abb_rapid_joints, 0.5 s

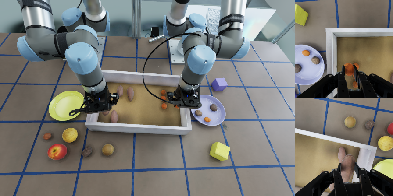R joints 101 -74 103 -122 -90 0, 535 -130 141, 0 0 -100, 19 -98 0, 41. L joints -94 -102 -111 -57 90 -2, 512 209 135, -1 0 -100, -6 -100 0, 26. Camera 813 20 708, -50 6 -86, 2 100 6
T_ROB_R: MoveAbsJ [101.2,-74.0,103.4,-122.3,-90.3,0.4], vmax, fine, tool0;
T_ROB_R: g_MoveTo 40.6;
T_ROB_L: MoveAbsJ [-93.5,-101.9,-111.2,-56.6,90.4,-1.7], vmax, fine, tool0;
T_ROB_L: g_MoveTo 25.6;

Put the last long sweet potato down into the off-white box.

T_ROB_R: MoveAbsJ [109.6,-59.8,100.6,-133.7,-91.0,23.0], vmax, fine, tool0;
T_ROB_R: g_MoveTo 16.0;
T_ROB_L: MoveAbsJ [-98.5,-113.5,-114.4,-41.7,90.5,-6.8], vmax, fine, tool0;
T_ROB_L: g_MoveTo 25.7;
